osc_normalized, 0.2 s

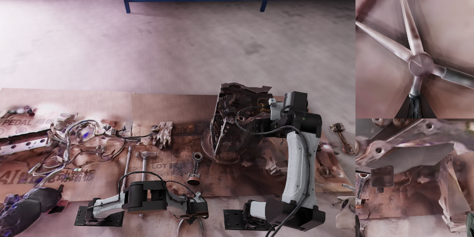R 280 -373 467, 45 1 -89, 1 -100 0, 98. L 48 -76 16, 11 -12 -99, -73 -69 1, 7. Camera -131 -46 1134, 57 3 -82, 3 -100 -2

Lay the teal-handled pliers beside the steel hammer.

[0.000, 0.000, 0.000, 0.000, 0.000, 0.000, -1.00, -0.002, 0.001, -0.003, -0.001, 0.000, 0.003, 1.00]
